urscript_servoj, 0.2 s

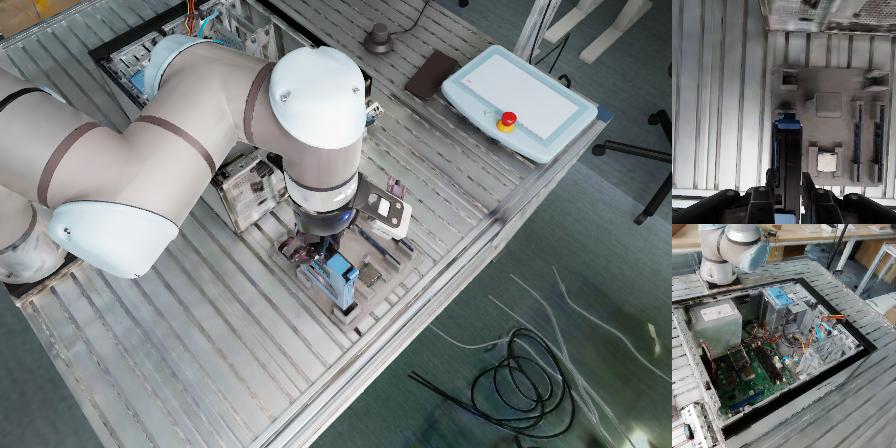R joints 25 -81 100 -110 -89 24, 351 -435 203, 0 0 -100, 100 3 0, 24. Camera 192 -630 763, 31 34 -89, 74 -68 0
servoj([0.4307, -1.4052, 1.7489, -1.9232, -1.5587, 0.4155])
rq_move(185)

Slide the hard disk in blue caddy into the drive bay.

servoj([0.4332, -1.4511, 1.7082, -1.8360, -1.5584, 0.4194])
rq_move(255)
